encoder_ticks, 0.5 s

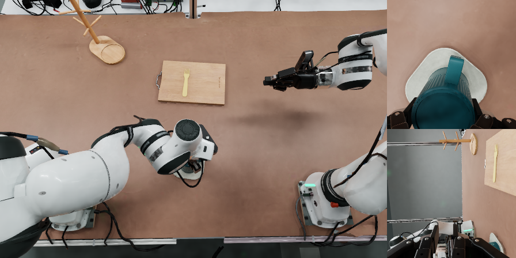R joints 42 9 -46 -148 88 86 -65, 389 -276 244, 0 100 -6, 0 -6 -100, 25. L joints 46 -25 -125 -134 -35 142 7, 116 36 75, -2 0 -100, -86 -51 1, 76. Camera -108 18 1029, 36 0 -93, -1 -100 0
2525,2150,1527,363,3047,3024,1308,25,2567,1761,630,522,1650,3664,2127,76

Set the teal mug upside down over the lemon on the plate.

2525,2149,1527,362,3048,3023,1308,25,2539,1782,662,518,1677,3651,2107,89
